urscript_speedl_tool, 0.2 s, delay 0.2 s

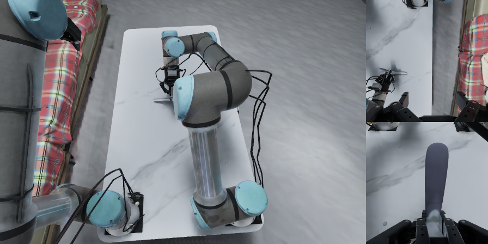R -58 859 679, 3 86 -50, -100 0 -6, 26. L -351 393 493, -2 96 29, -100 0 -7, 88. Camera 961, -1 85 52, 100 1 0

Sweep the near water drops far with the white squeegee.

speedl(in_tool([-0.055, 0.001, -0.031, 0.00, 0.00, 0.00]), a=5) # right
rq_move(254) # right
speedl(in_tool([0.000, 0.000, 0.000, 0.00, 0.00, 0.00]), a=5) # left
rq_move(0) # left
